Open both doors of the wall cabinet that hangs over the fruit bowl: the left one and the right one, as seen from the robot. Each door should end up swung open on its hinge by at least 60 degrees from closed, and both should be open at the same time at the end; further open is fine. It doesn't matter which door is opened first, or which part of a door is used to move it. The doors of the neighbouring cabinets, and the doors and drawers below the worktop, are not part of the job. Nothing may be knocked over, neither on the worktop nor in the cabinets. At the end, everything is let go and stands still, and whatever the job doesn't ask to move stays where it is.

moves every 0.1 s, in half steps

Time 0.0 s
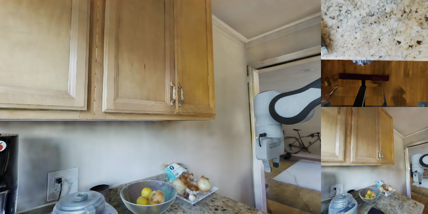C495 R607546404501600498578500563078e678459316

R465466507511500509463
R431432515521500517463
R402402518530500523480
R385388516534502529500
R382384514534502529508
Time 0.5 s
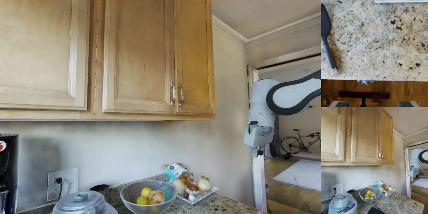C495 R596534408492599511578499563042e678459315

R384388513533502531500
R385390516531502530500
R385392518531502530500
R382394519532502528500
R381396523532502528500
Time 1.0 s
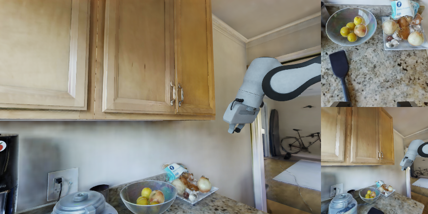C495 R575512411473590534578500563041e677459314

R381398527533502526500
R382398534533504524500
R383396539533504524500
R380396540533504524500
R380394540533504524500
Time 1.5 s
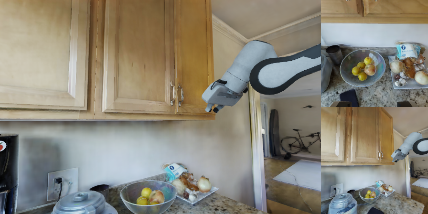C495 R551488415456571555578500563041e667456317

R378394539533504526500
R378394539534502527500
R376392538534502527500
R411426533522502520500
R444460525511502511500
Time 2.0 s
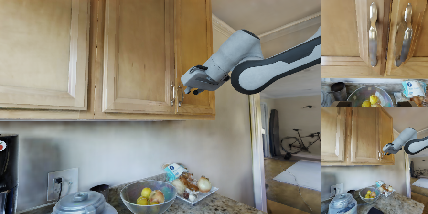C495 R533470418447552568578499562041e655454321

R473484519502500505500
R486496514
R490500509
R493502508
R493502506
R493502506
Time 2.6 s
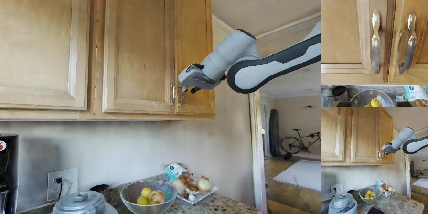C495 R530468420446550568578500562041e653454323

R495502507
R495500507
R495500507
R495500507
R496500505
R496502505
R496502505
R497502503
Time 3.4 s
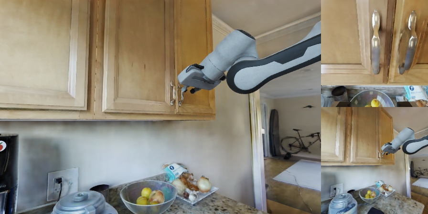C495 R530468420446550568578500562041e653454324

R497500503
R497500503
R497500503
R497500503
R497502503
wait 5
R483498526
R468496547
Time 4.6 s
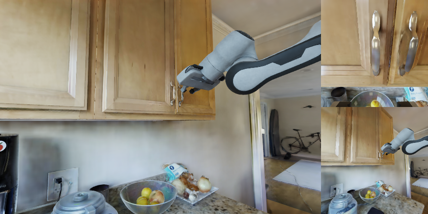C495 R529468422447550568579500562041e651453325

R455496564
R459498557
R459498552
R463498543
R464496535
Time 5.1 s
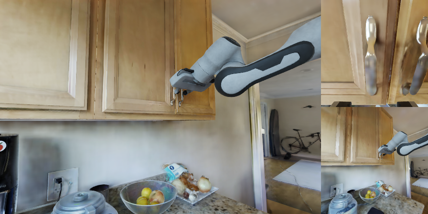C495 R524468431447550569579500561041e646453334

R469496528
R473498524
R479498520
R482500517
R485500515
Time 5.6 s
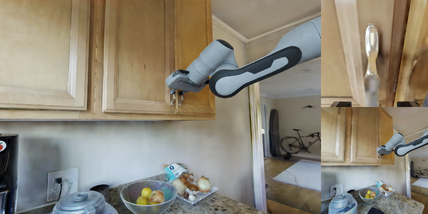C495 R519468436445549568578501562041e643453342

R485500515
R486502514
R490502509
R494502504
R497502501
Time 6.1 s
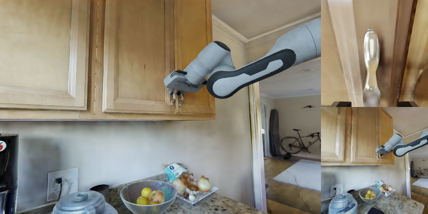C495 R517467438445548568578501563041e642453345

hold
R499504497
R501504498
R501504498
hold
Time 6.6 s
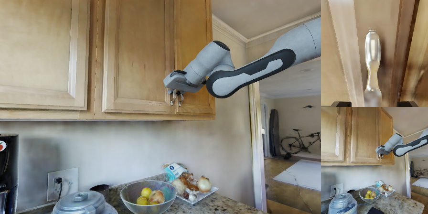C495 R517467438445549568578501563041e642453345

hold
hold
hold
hold
hold
hold
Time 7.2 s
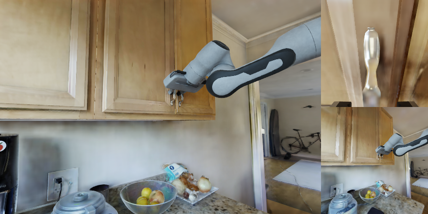C495 R517468438446550568579500562041e642453345

hold
hold
R499500497500500500460
R499500497500500500460
R499500497500500500477
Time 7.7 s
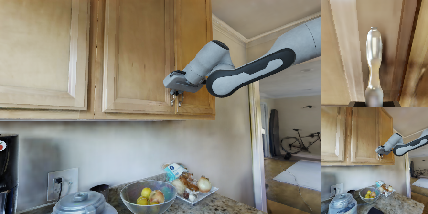C495 R517468438446550568579500562013e642453345

R502500501502500501487
R502500501502500501487
R502500501502500501487
hold
hold
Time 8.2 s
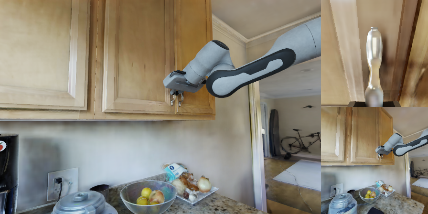C495 R517468438447550568579500562013e642453344

R509500482500504500490
R518500466500510500490
R531500439500516500490
R542500413502522501490
R549500395502526501490
R541500409502520501490
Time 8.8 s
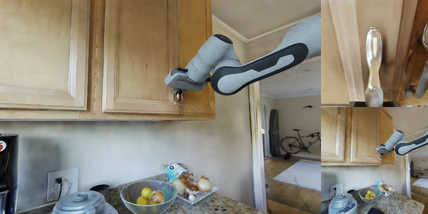C495 R521468430454551573585500553013e644453336

R537500403504520502490
R534498400504520502490
R533498393503522503490
R525498411501516503490
R521498407501516503490
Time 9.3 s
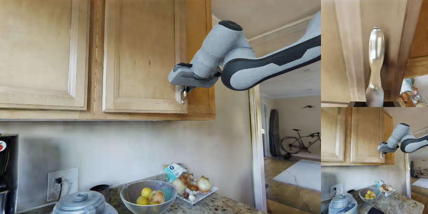C495 R527468416466550579591498540013e647455321

R516498403501516503490
R515498394500520504490
R510498411500514504490
R505498407500514504490
R503498404498514504490
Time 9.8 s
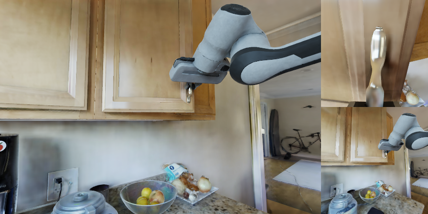C495 R529468403475549583596498529013e649458312

R499498396498518504490
R499496418498512504490
R493496417498514504490
R489496416497516503490
R486496408497522503490
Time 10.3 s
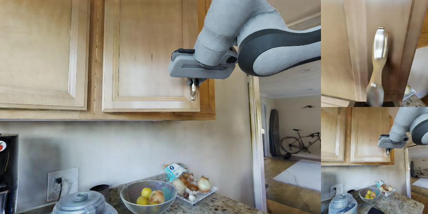C495 R529468385486548586599499517013e649461304

R487496430497516503490
R483496430497516503490
R479496429497518503490
R474496420497524501490
R478496437497518501490
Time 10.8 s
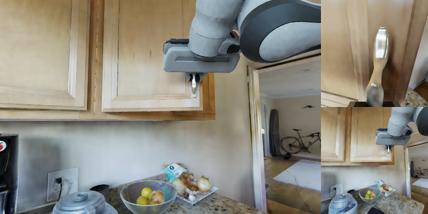C495 R526468371496549587600499505013e644464301

R473496433497518501490
R469496429497520501490
R466496425497522501490
R469494438497518501490
R469494444500516500490
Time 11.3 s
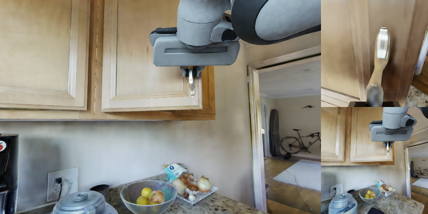C495 R521468359506549587600500493013e634467299

R470494451500514500490
R472494456501514498490
R473494461501512498490
R475494466501510498490
R479494472501508498490
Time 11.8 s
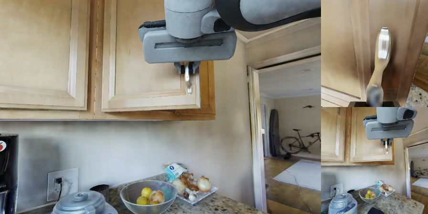C495 R517468352512550586599500486013e626472298

R480494475501506498490
R482494475501506498490
R481494477
R482494475501506498490
R484494481
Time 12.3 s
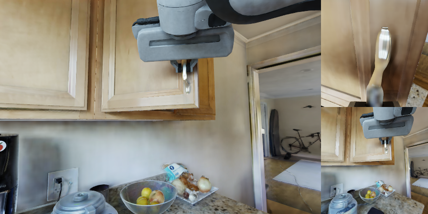C495 R515468349515550585598500482013e621474297

R487494484
R491494490
R492494493
R494494493
R494494493
R494496493
R494496493
R494494493
R492494484501498498540
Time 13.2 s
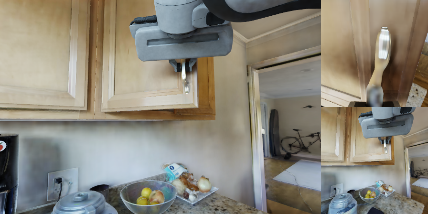C495 R514468348516550585598500481015e620476297

R489494474501496498540
R498496447501488498539
R508506428502478496518
R520514415500474494500
R544518434500464494500
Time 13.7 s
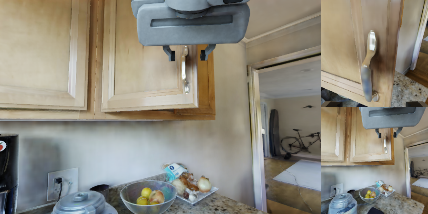C495 R515465338510550586599503487057e623475295

R565520464500458494500
R568524491500460494500
R575534522497460490500
R576540542496458490500
R578542553497458490500
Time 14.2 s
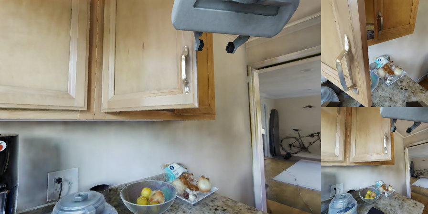C495 R530463334489548587599503511057e651469292

R560540544497466492500
R558538549499468493500
R559530556502470494500
R568522567504468495500
R562518555503474497500
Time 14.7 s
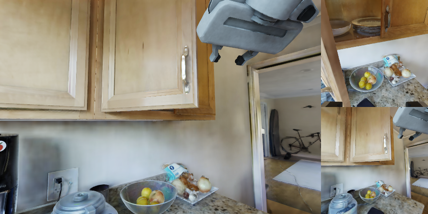C495 R540466343475551583596501528057e670467296

R562516560503476499500
R559516567504476500500
R561516579504474500500
R553516567504478500500
R549516570503478499500
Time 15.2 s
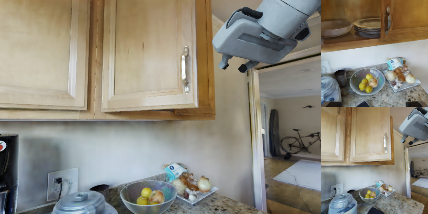C495 R549466356466551579592501539057e681469298

R543516574503478499500
R541514584503476499500
R534514570503480499500
R529514572502482501500
R522514574502482501500
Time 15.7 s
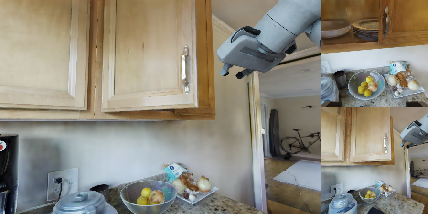C495 R554466370460550576589500547057e686469301

R520512584502480501500
R517512570502482501500
R509512573502484501500
R499512575502484501500
R493512586500484500500
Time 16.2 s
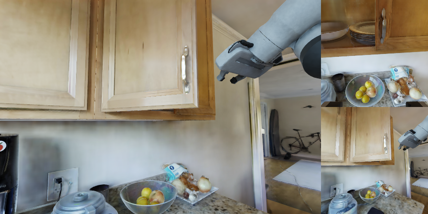C495 R556466385455550574585500552057e686467305

R494512573500486500500
R487510579500486500500
R480508580502488501500
R476504590502488501500
R477502577502490501500
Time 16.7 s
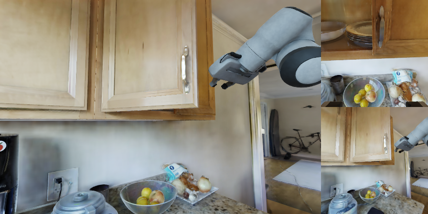C495 R554468399451551571583500556057e681462311

R471498581502490501500
R466494583504490502500
R461494590504490502500
R466494577504492502500
R461496579501492503500
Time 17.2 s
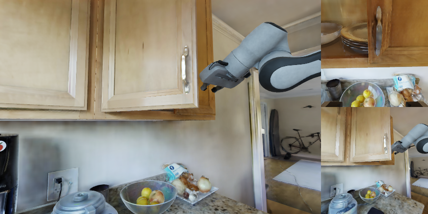C495 R549468413450551570581500559057e673457319

R456494581501492503500
R450492590503492503500
R456492577504494502500
R452494580504494502500
R448492580504494502500
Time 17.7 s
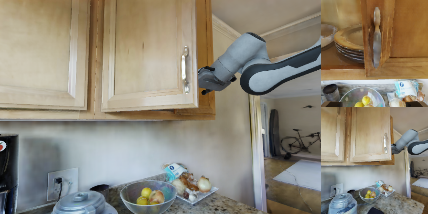C495 R542469426449551569580500560057e664453329

R446490584503494503500
R452490575503494503500
R454492570503496503500
R460492561504496502500
R464490552506496502500
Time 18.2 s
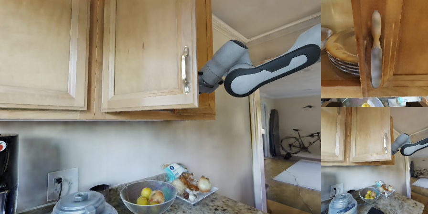C495 R535469437448552568580500560057e655452338

R468490545506496502500
R473490539505496504500
R478490532503496503500
R482490529503496503500
R483490526503494503500
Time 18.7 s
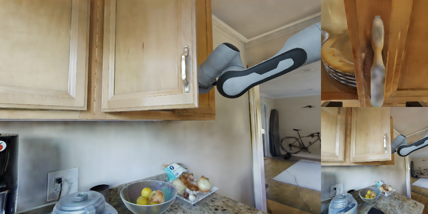C495 R530469443448551569580500560057e650452344

R486492524503496503500
R488492525503496503500
R489492521503496503500
R493492517504496502500
R497492514504496502500
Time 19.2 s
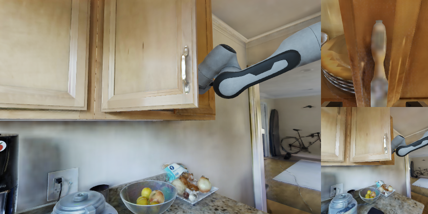C495 R528469446448551568580500560057e648452346

R498492510504496502500
R501492509
R501494507
R501494507
R501494507
R501494507
R501494507
R501494507
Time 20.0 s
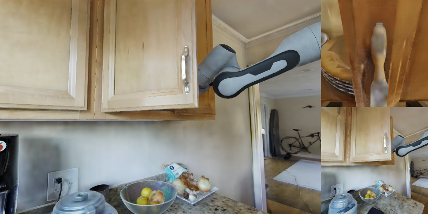C495 R528468446448551569579499561057e648452347

R501494507
R500496504
hold
hold
hold
